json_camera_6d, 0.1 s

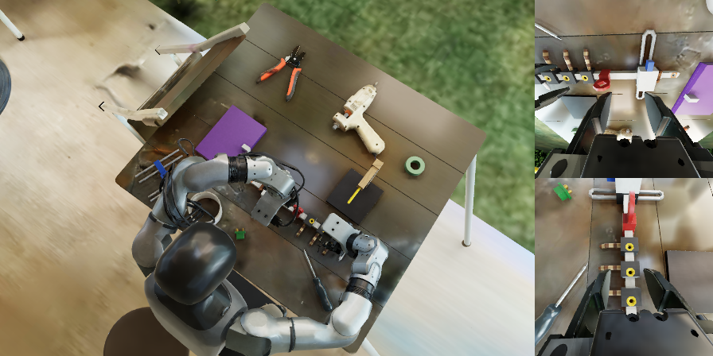R 154 141 1206, -52 -15 84, 60 -77 23, 46. L 36 47 1174, 4 20 98, -80 -58 16, 47. Camera 1237, -1 -29 -96
{"right": {"position": [0.154, 0.141, 1.206], "rotation": [-0.612, -0.620, -0.491, 0.595, -0.770, 0.229], "gripper": 0.046}, "left": {"position": [0.036, 0.047, 1.174], "rotation": [-0.602, 0.787, -0.135, -0.797, -0.583, 0.157], "gripper": 0.047}}

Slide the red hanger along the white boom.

{"right": {"position": [0.163, 0.142, 1.203], "rotation": [-0.619, -0.623, -0.477, 0.588, -0.771, 0.244], "gripper": 0.046}, "left": {"position": [0.052, 0.054, 1.175], "rotation": [-0.584, 0.799, -0.140, -0.810, -0.563, 0.165], "gripper": 0.046}}
